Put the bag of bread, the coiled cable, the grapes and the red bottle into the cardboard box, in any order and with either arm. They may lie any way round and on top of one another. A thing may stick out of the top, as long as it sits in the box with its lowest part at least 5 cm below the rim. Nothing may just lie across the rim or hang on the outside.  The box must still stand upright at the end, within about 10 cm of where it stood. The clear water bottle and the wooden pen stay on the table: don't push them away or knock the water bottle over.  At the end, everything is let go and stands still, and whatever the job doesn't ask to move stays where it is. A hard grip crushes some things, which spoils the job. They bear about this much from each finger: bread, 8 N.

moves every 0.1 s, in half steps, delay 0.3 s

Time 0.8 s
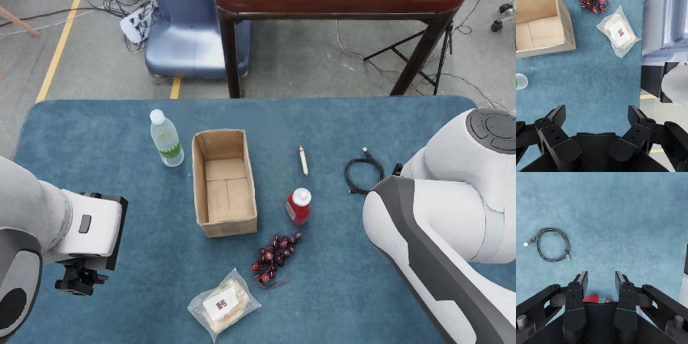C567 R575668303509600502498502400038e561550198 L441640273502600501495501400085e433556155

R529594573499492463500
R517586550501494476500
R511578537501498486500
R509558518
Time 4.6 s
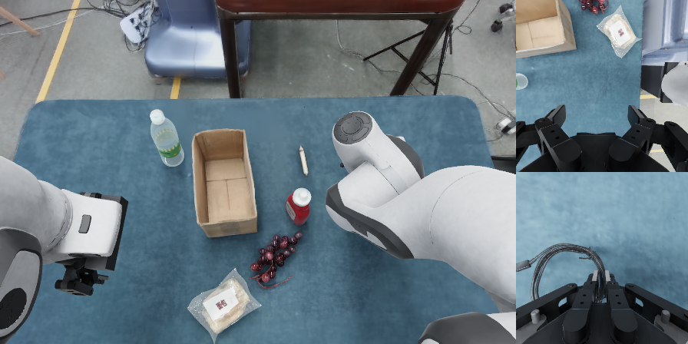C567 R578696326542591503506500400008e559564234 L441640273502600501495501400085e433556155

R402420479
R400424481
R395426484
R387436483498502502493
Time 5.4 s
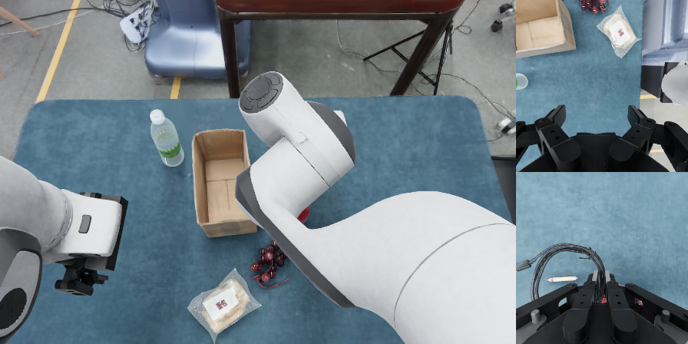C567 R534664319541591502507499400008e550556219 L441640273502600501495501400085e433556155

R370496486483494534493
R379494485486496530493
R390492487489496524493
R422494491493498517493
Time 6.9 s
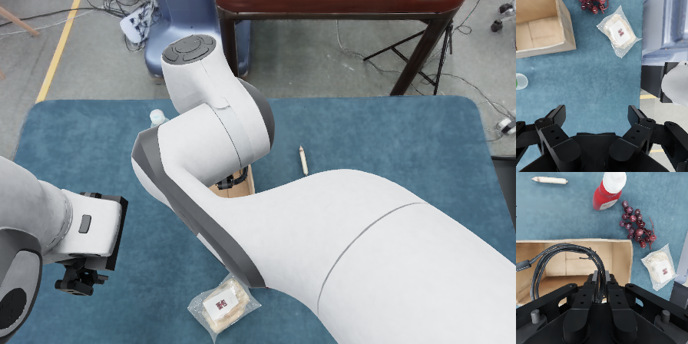C567 R488661314506599489515488402008e544560225 L441640273502600501495501400085e433556155

R503604505
R499602506
R498598502
R497598504
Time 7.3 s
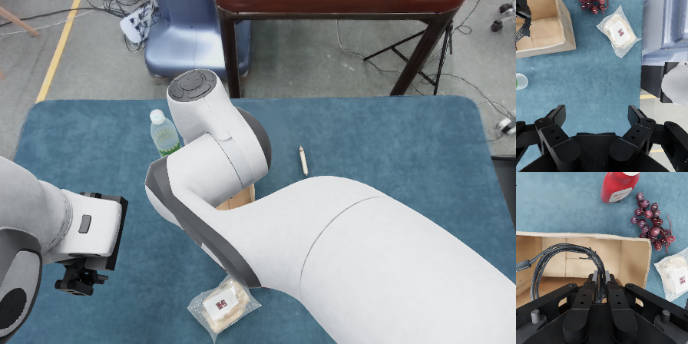C567 R487679315506600492519491402008e542563230 L441640273502600501495501400085e433556155

R499580504
R499562504
R498536502
R500528502
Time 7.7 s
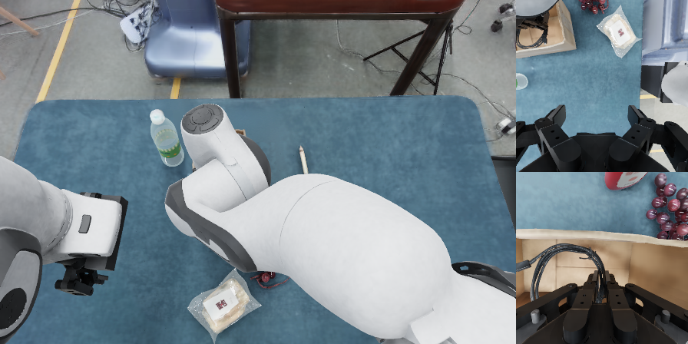C567 R487700315506600492519491402008e539570237 L441640273502600501495501400085e433556155

R499516504500500498518
R499508504500500498518
R497502504502500500517
R500502500500500500508
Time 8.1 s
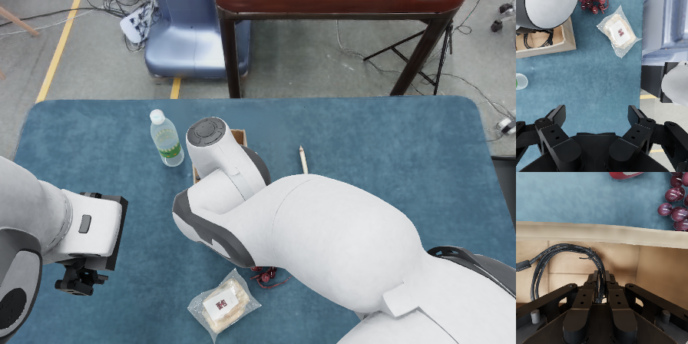C567 R487706315506600493519492402009e538573240 L441640273502600501495501400085e433556155

hold
hold
hold
R498478500
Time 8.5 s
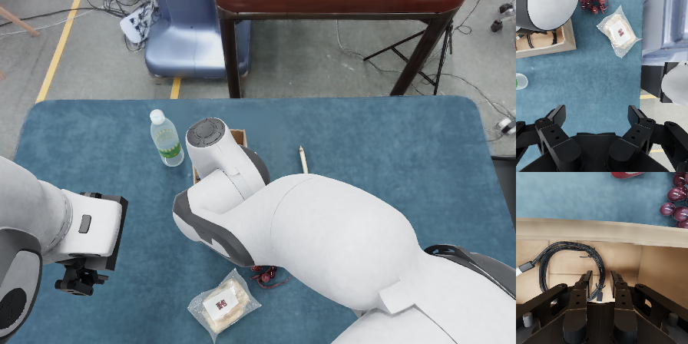C567 R487706315506600493519492402026e538573241 L441640273502600501495501400085e433556155

R498452500
R500412498
R503392496
R503386496
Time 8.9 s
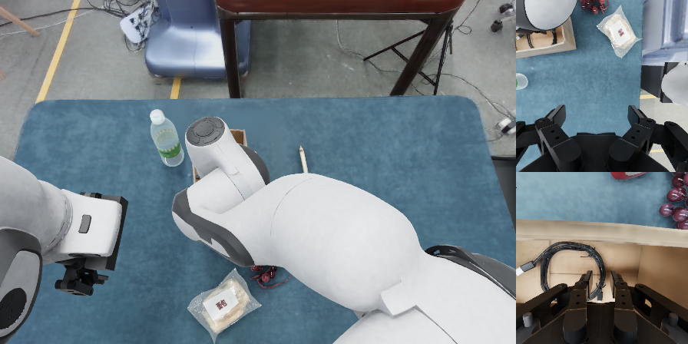C567 R487702315506600493519492402026e539571238 L441640273502600501495501400085e433556155

R501392496
R498414498500500500537
R500432498500500500537
R518452493500496502533
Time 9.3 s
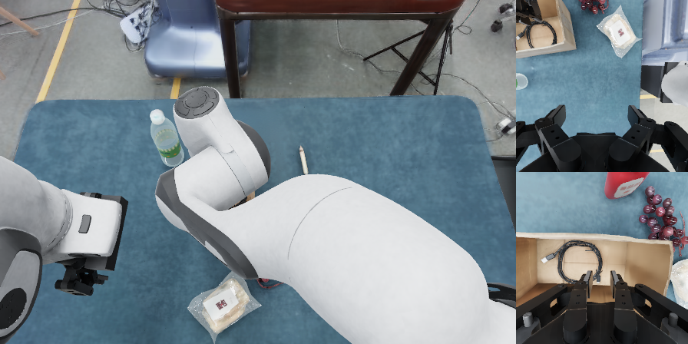C567 R487678315506600493519492402026e542564230 L441640273502600501495501400085e433556155

R534456492499492504523
R565466490501488504514
R580476487503486505505
R605502485505480507500
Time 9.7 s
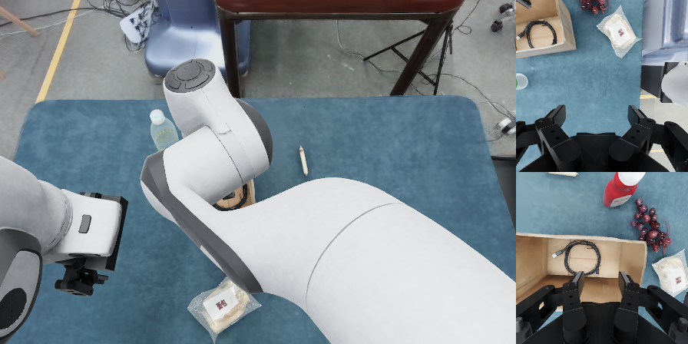C567 R490666315506600494522493403057e545559223 L441640273502600501495501400085e433556155

R621518486505474507500
R621528486505478507500
R606524489505482507500
R573516491503490505500
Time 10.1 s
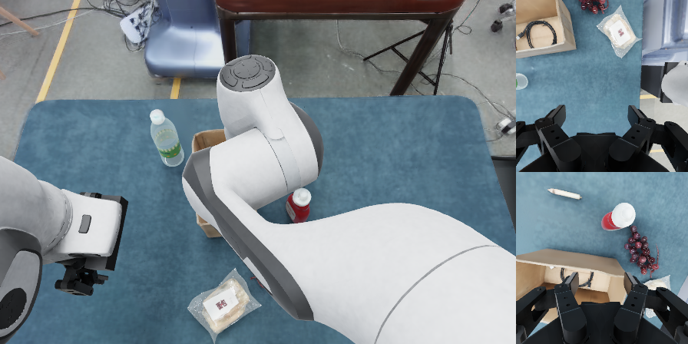C567 R511665313503600497537496407062e551554214 L441640273502600501495501400085e433556155

R552512494
R519504497
hold
R496498497
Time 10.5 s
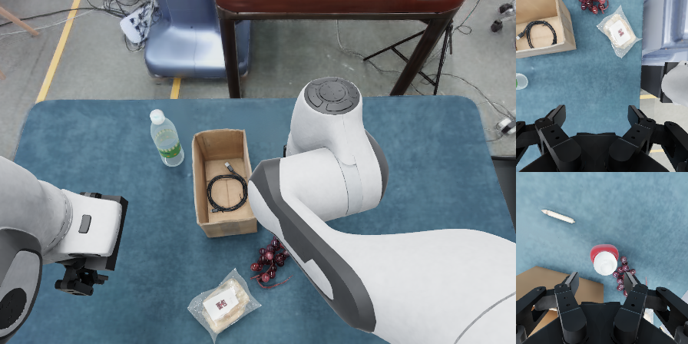C567 R529669312500600499544499410062e555552209 L441640273502600501495501400085e433556155

hold
hold
hold
hold
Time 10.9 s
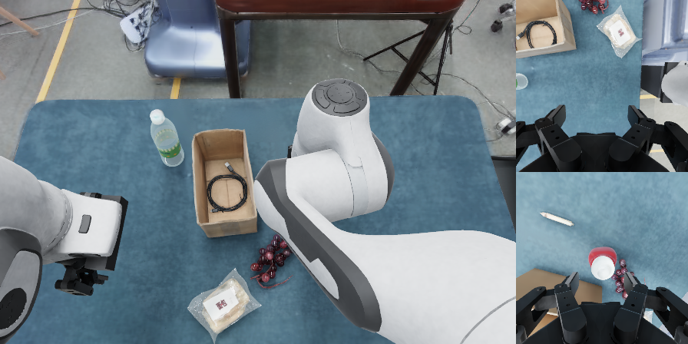C567 R530669312500600499544499410062e555552209 L441640273502600501495501400085e433556155

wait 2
R502518500500502500500
R504538501500506500500
R504552501
R502550502
R502532502
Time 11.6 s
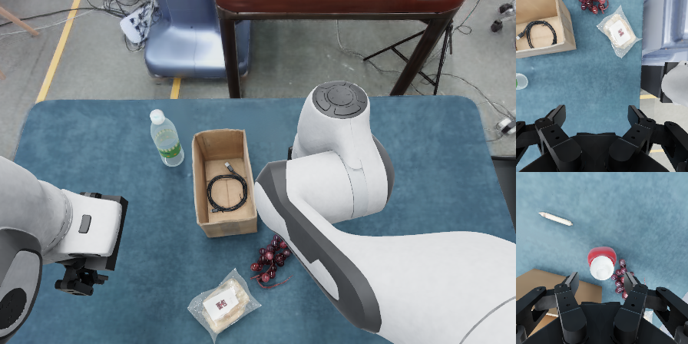C567 R530672311500600499542500409062e555552210 L441640273502600501495501400085e433556155

R502522502
R501512504500500498460
R502508502500500498460
R500502502500500500460
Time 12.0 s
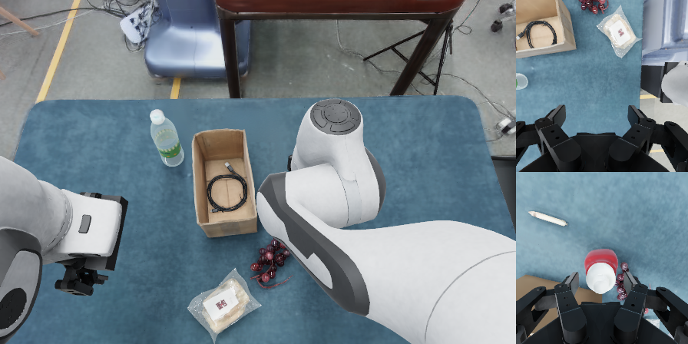C567 R530680311500600499542500409062e555553214 L441640273502600501495501400085e433556155

R500500502500500500460
R500500502500500500461
R500502502500500500463
R500502502500500500463
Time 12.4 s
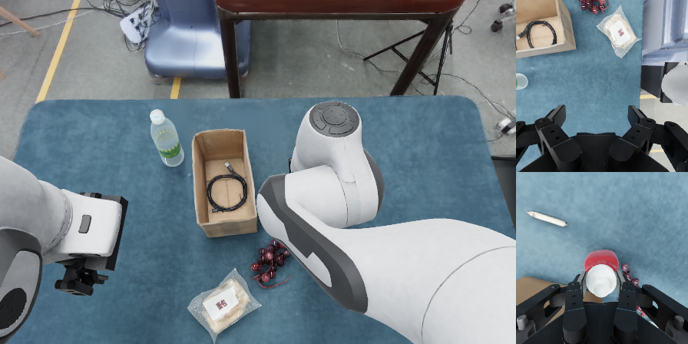C567 R530680311500600500542500409038e555554215 L441640273502600501495501400085e433556155

R500478502500500500463
R500454502
R500410500500496500490
R501386496500492500490
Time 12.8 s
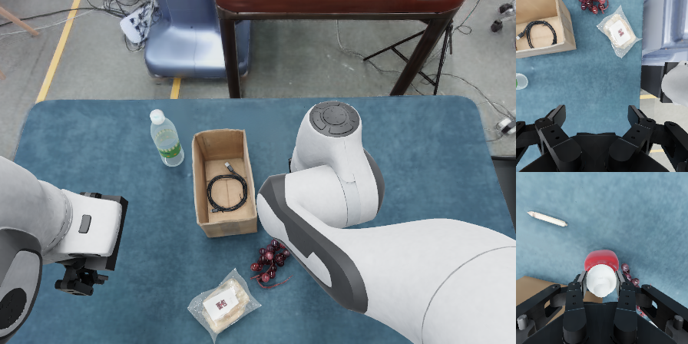C567 R530680312500600500542500409038e555553213 L441640273502600501495501400085e433556155

R491374494498470500490
R483376493498448500490
R461390493498438502490
R447402488498436502490
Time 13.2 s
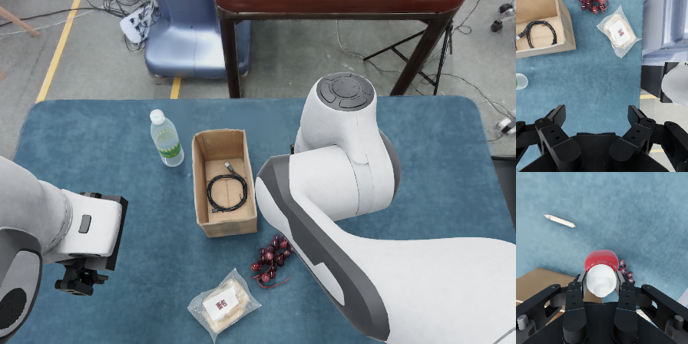C567 R530658312501600500552500415038e555550205 L441640273502600501495501400085e433556155

R425426486498434500490
R415440486500434500490
R405468484500436500490
R403486486498438500490
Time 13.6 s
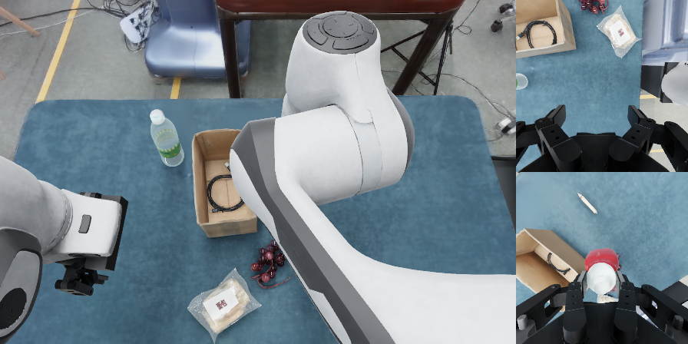C567 R519638310500600500586500450038e554549198 L441640273502600501495501400085e433556155

R400502489498444500490
R402500490500450500490
R427498490500466500490
R450496493500480500490
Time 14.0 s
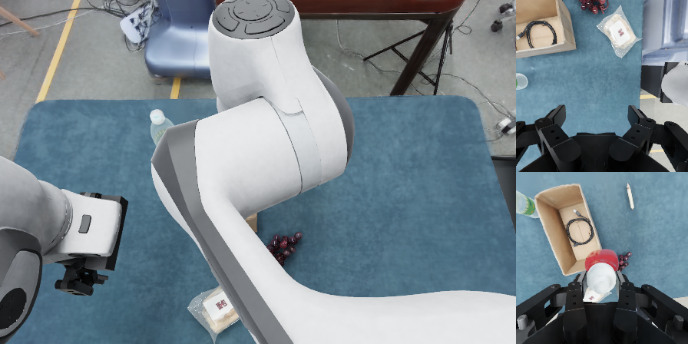C567 R497634307500600500600500495038e551550200 L441640273502600501495501400085e433556155

R484498501500492498490
R498498502
R502498500
hold
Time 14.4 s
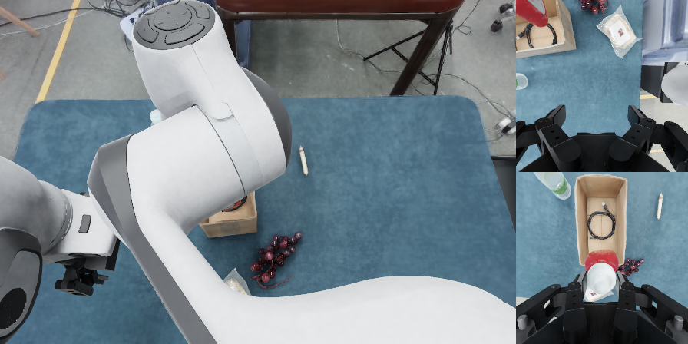C567 R486634305500600500599500513038e549551204 L441640273502600501495501400085e433556155

hold
hold
hold
hold
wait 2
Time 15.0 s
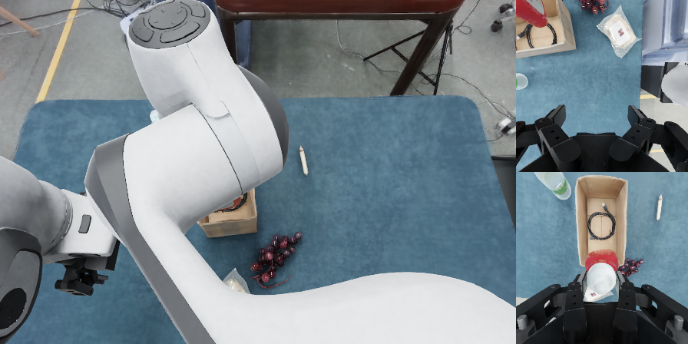C567 R486634305500600500599500512038e549551205 L441640273502600501495501400085e433556155

R500524500
R500550498
R498584500
R498596502
R498600502
R500598500502502500490
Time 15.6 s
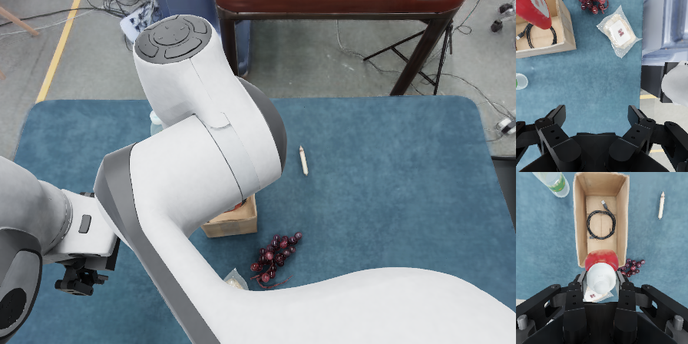C567 R486643305501600499599499512038e548552207 L441640273502600501495501400085e433556155

R500596500
R498594500
R498576502
R500558502
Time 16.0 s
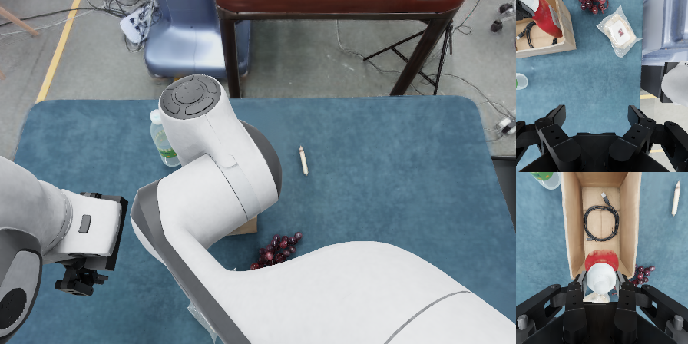C567 R486664305501600500599499512038e546554213 L441640273502600501495501400085e433556155

R502534502
R500526500
R500516500500502500519
R500508500500502500519
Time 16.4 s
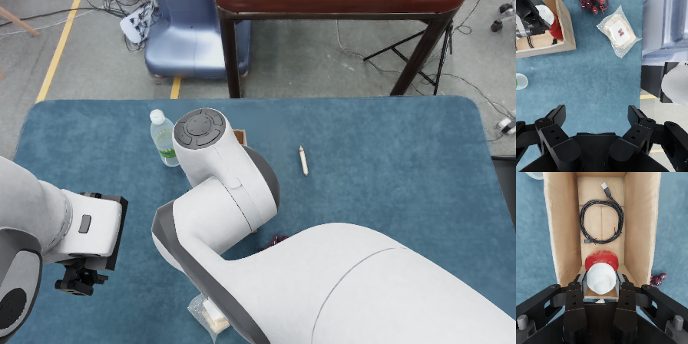C567 R486677305500600500599500512038e545557219 L441640273502600501495501400085e433556155

R500508500500500502519
R500504500500500502512
hold
hold
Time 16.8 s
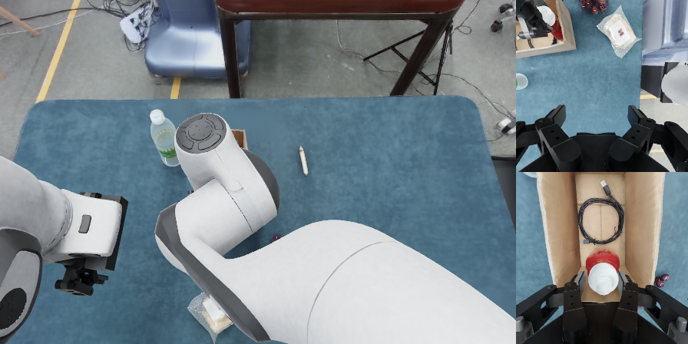C567 R486679305500600500599500511054e545557220 L441640273502600501495501400085e433556155

hold
R500476500
R500450500
R500432498500494500483
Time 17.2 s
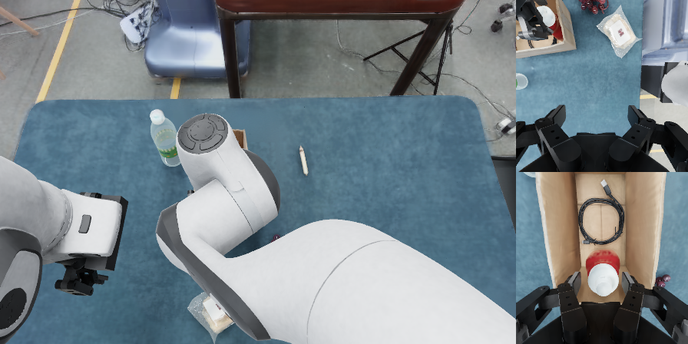C567 R486679305500600500599500511057e545557219 L441640273502600501495501400085e433556155

R500434498500488500483
R514450488498482500487
R528454479498476500500
R539466467500472500500
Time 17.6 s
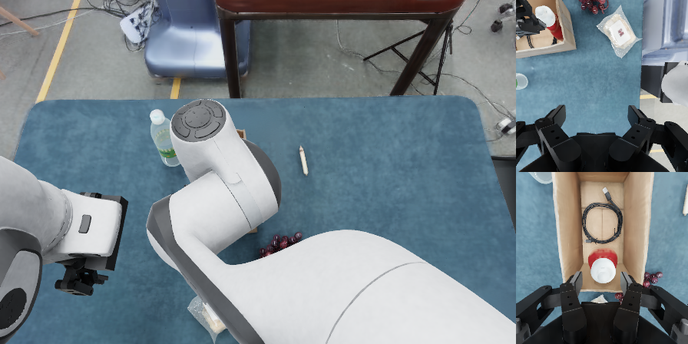C567 R486667305500600501599500515043e546554213 L441640273502600501495501400085e433556155

R544480461500472500500
R556514450500460500500
R568534444500450500500
R575564435500438502500
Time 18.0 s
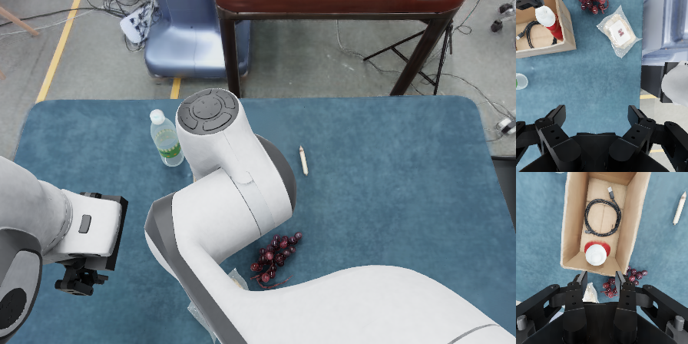C567 R493660299500600500594500535039e549551204 L441640273502600501495501400085e433556155

R576580433500428502500
R558590450502436502500
R543588465502446502500
R517586485500456500500
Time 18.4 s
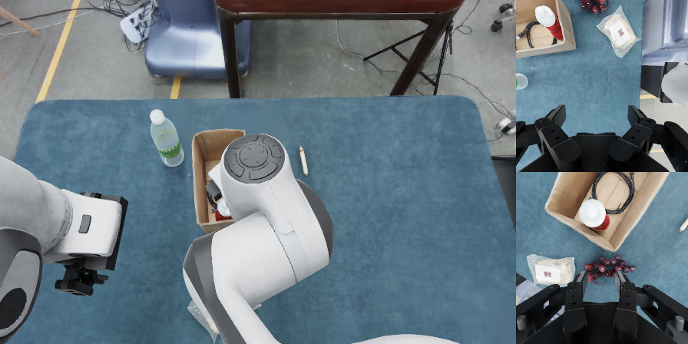C567 R508671286501600499567500574039e552549196 L441640273502600501495501400085e433556155

R506588499500462500500
R497574506502472500500
R499556504502482500500
R502522502500490500500
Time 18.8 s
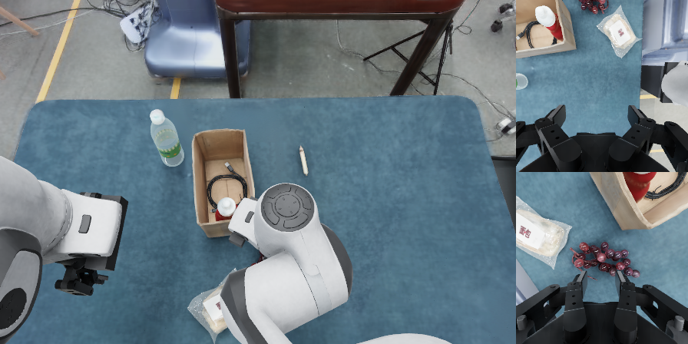C567 R513690281500600499537501593039e552550200 L441640273502600501495501400085e433556155

R500506502
R500498502
R500498500
hold
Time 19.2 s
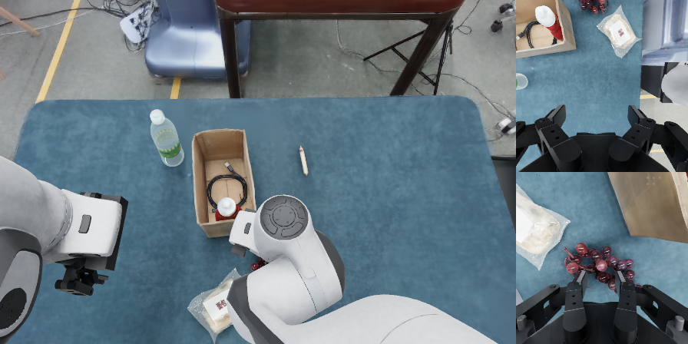C567 R513697281500600500529500596039e550552208 L441640273502600501495501400085e433556155

hold
R500516500
R498534500
R498546500502498500500
R500544502
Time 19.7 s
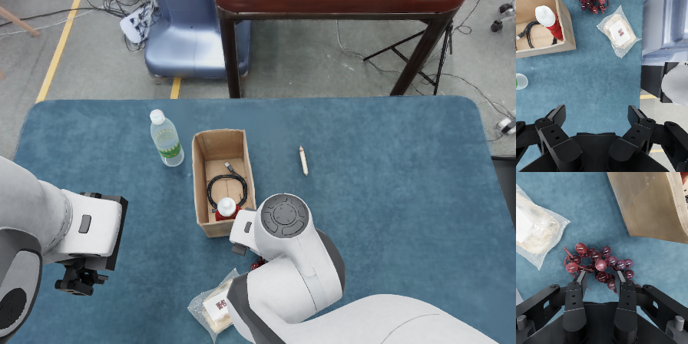C567 R513697281500600499529501596039e550552210 L441640273502600501495501400085e433556155

R502528502
R500520502
R499512504500500498461
R499508504500500498461
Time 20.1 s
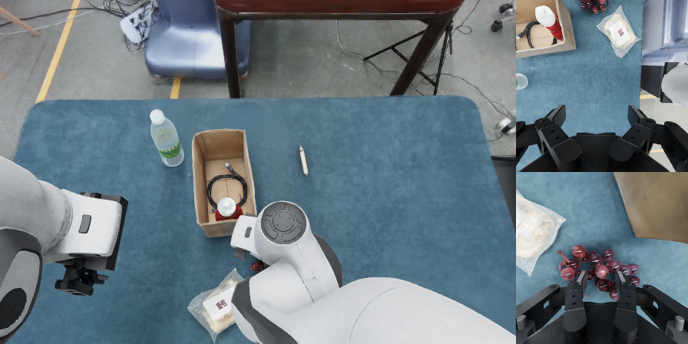C567 R513705280499600500528501596039e549555216 L441640273502600501495501400085e433556155

R499504504500500500464
R500502500500500500475
R500502500500500500484
R500502500500500500489
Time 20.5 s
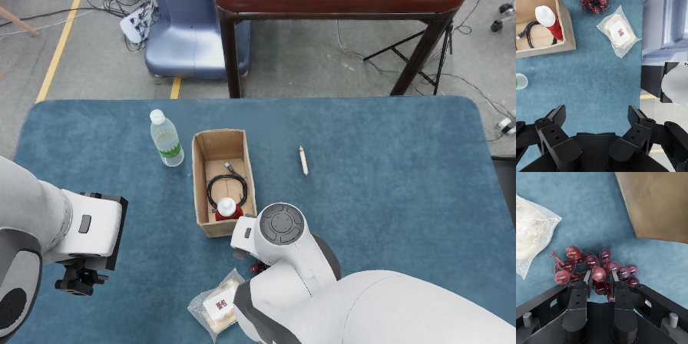C567 R513707281500600500528500596016e548556218 L441640273502600501495501400085e433556155

R500502500500500500489
R500478500500500500489
R500452500
R500406500
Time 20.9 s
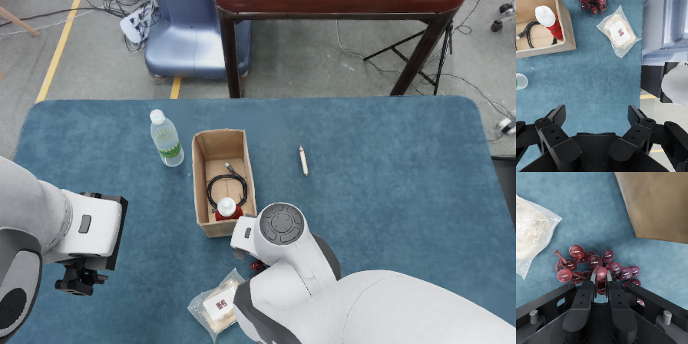C567 R513707281500600500528500596011e549555216 L441640273502600501495501400085e433556155

R501382496
R498370498
R495370503498498500490
R482384521500484502490
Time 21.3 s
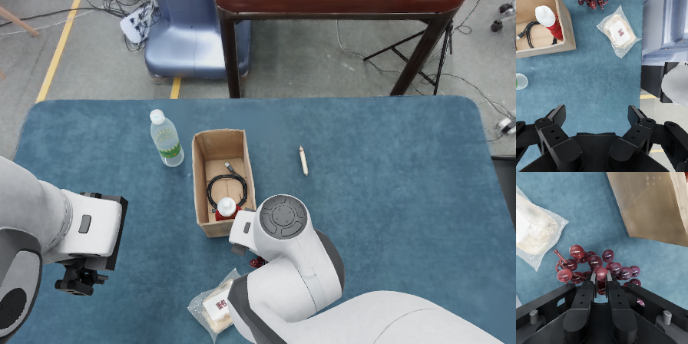C567 R513691281500600500528500596011e551551204 L441640273502600501495501400085e433556155

R471398535500474502490
R457426557501468504490
R448438572502462502490
R434456591502460502490
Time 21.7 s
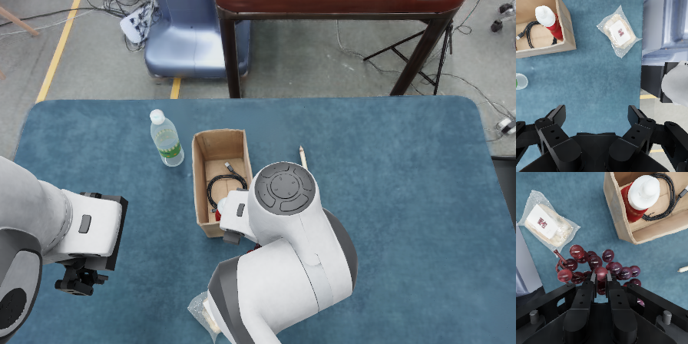C567 R510666285499600501518499598011e553548191 L441640273502600501495501400085e433556155

R430466601502458502490
R432488603502466502490
R439508596502476500490
R442520593500488498490
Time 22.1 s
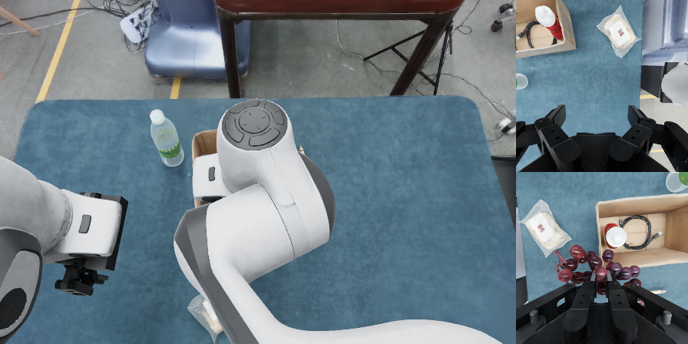C567 R497655303496600503487497599011e551551202 L441640273502600501495501400085e433556155

R440520592
R456512571
R468506549
R488496518
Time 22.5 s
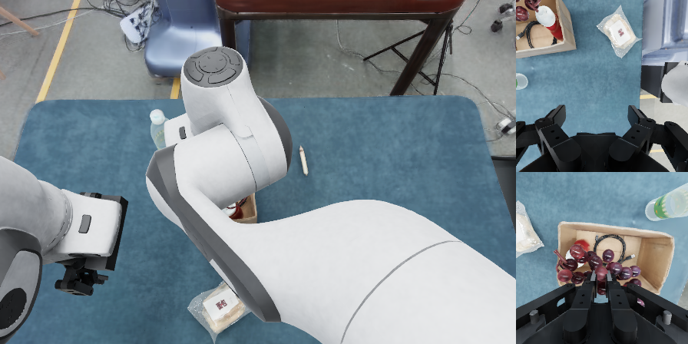C567 R484659323495600503477496597011e545558220 L441640273502600501495501400085e433556155

R497494506
R502496498
hold
hold
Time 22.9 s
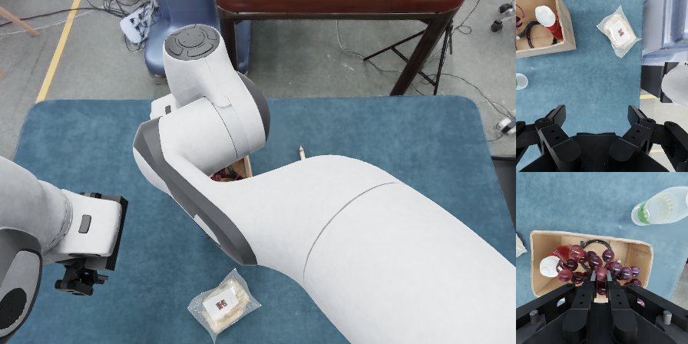C567 R480661329496600502477497597011e542563229 L441640273502600501495501400085e433556155

hold
hold
hold
hold
R500524500
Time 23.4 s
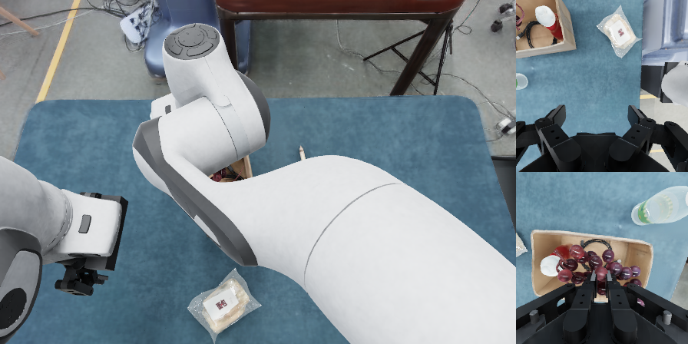C567 R480660329496600503477497597011e542563229 L441640273502600501495501400085e433556155

R500548500
R497580504
R495592505
R495594503
R497590504
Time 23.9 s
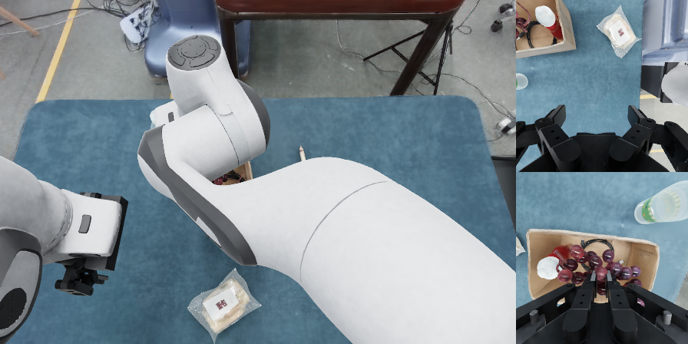C567 R480669328496600502477497597011e541565231 L441640273502600501495501400085e433556155

R497588504
R497588504
R497570504
R497550504
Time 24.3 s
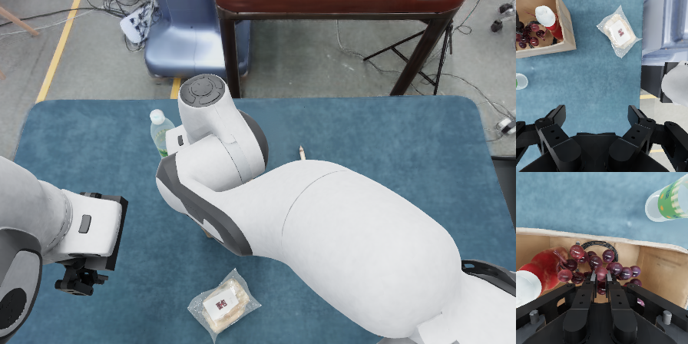C567 R480689328496600502477497597011e539571238 L441640273502600501495501400085e433556155

R499528504
R497524504
R497516504502500500516
R497508504502500500516
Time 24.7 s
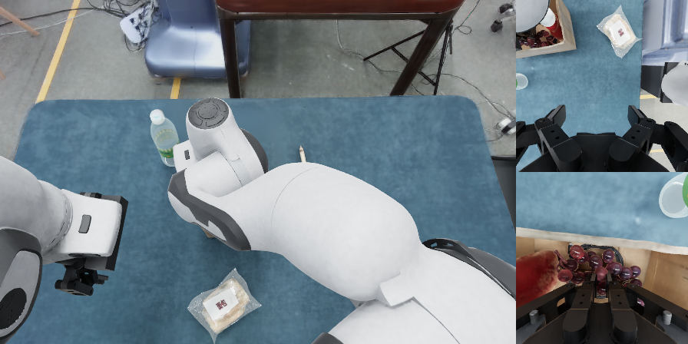C567 R480700328496600502477497597011e538576243 L441640273502600501495501400085e433556155

R500504502500500500516
R500504502500500502507
hold
hold
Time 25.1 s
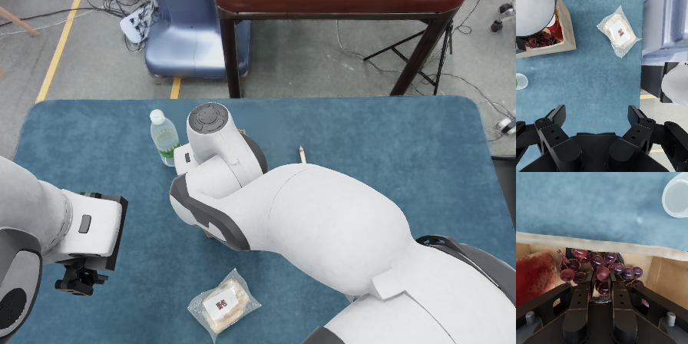C567 R480702328496600503477496597027e537577243 L441640273502600501495501400085e433556155

hold
R498476500
R500450502
R502410500
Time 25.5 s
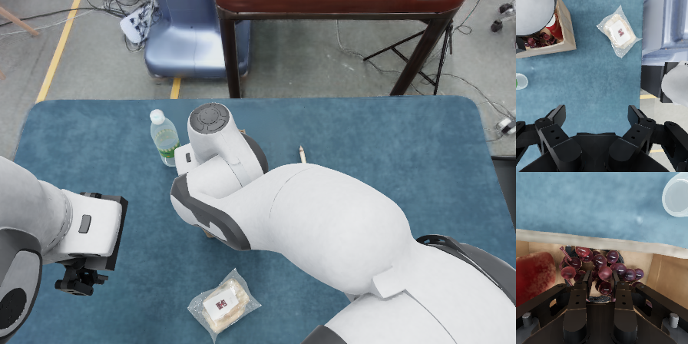C567 R480703329496600503477496597027e538576243 L441640273502600501495501400085e433556155

R501392496
R501390496498502500500
R501396496498504502500
R500420498495508505540
